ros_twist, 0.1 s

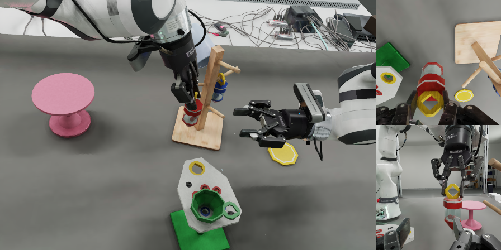R 348 -72 239, 3 100 2, 100 -3 -1, 64. L 394 41 271, -16 -38 -91, 94 -33 -3, 38. Camera -116 197 787, 63 -19 -75, -13 -98 14

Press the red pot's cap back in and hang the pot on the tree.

right_twist: {linear: {x: 0.000, y: 0.000, z: 0.000}, angular: {x: -0.03, y: 0.00, z: 0.01}}
right_gripper: {position: 0.064}
left_twist: {linear: {x: 0.064, y: 0.069, z: -0.032}, angular: {x: 0.02, y: 0.00, z: 0.95}}
left_gripper: {position: 0.000}
